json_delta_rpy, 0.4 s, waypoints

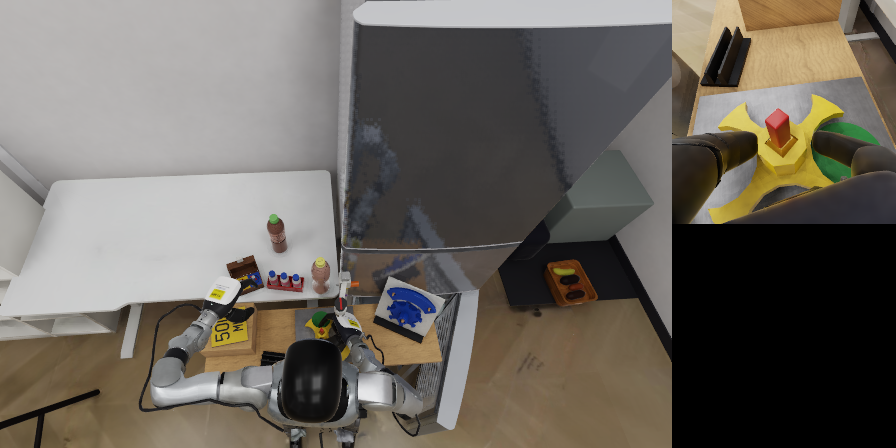R 235 2 -36, -5 78 -63, 100 1 -7, 43, tips -19 94 191, -20 150 198, -18 100 111, -38 101 108, -57 105 101. L 286 226 145, 24 -58 -78, 93 -8 35, 62, tips 10 84 196, 11 162 200, 12 102 112, 31 108 109, 50 113 101. Camera -126 -32 1278, 53 0 -85, 4 -100 2

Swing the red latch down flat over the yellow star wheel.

{"right": {"position": {"x": -2.2, "y": -4.9, "z": 37.2}, "rotation": {"roll": 1.8, "pitch": -0.8, "yaw": -2.5}, "grip": 0.51, "thumb": {"thumb_x": 0.0, "thumb_y": 0.6, "thumb_z": -0.3}, "middle": {"middle_x": 0.0, "middle_y": 0.0, "middle_z": 0.1}, "little": {"little_x": 0.0, "little_y": 0.0, "little_z": -0.1}}, "left": {"position": {"x": 19.4, "y": 20.0, "z": -17.9}, "rotation": {"roll": 16.4, "pitch": -1.3, "yaw": -8.5}, "grip": 0.31, "thumb": {"thumb_x": -0.2, "thumb_y": 12.2, "thumb_z": -4.2}, "index": {"index_x": 0.7, "index_y": -17.6, "index_z": -4.3}, "little": {"little_x": 0.0, "little_y": 0.0, "little_z": -0.1}}}
